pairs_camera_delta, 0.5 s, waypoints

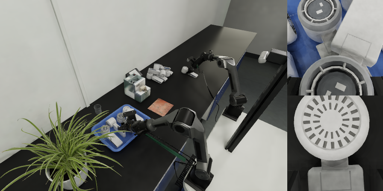R 444 -237 1539, -39 45 80, 61 -52 59, 56. L -95 185 995, -34 9 94, 92 -18 35, 55. Camera 842, 0 -77 -64

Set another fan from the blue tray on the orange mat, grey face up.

R: position x=+7 y=-11 z=-27 rotation rx=-1.6 ry=+0.2 rz=-0.6 grip=+1 | L: position x=+5 y=-24 z=-21 rotation rx=-0.1 ry=+0.1 rz=+1.5 grip=-41
